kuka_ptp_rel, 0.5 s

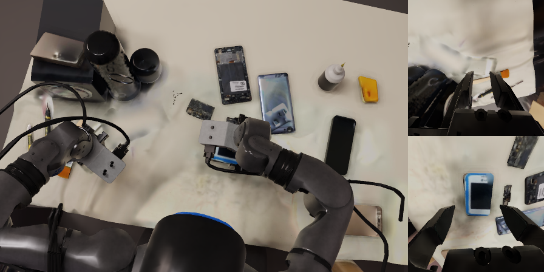R joints -80 -29 70 -2 20 70 54, 261 -27 60, -3 12 -99, 100 3 -3, 79. L joints -72 110 -87 -24 -2 -5 -56, 180 263 85, 1 -1 -100, -90 44 -1, 29. Camera 102 9 965, 18 4 -98, 23 -97 0

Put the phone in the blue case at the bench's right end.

R: PTP_REL {A1 0.08, A2 0.11, A3 -0.07, A4 0.05, A5 -0.24, A6 0.10, A7 0.12}
R: GRIP(79.1)
L: PTP_REL {A1 0.13, A2 0.14, A3 0.10, A4 -0.34, A5 -0.03, A6 0.21, A7 -0.01}
L: GRIP(29.3)
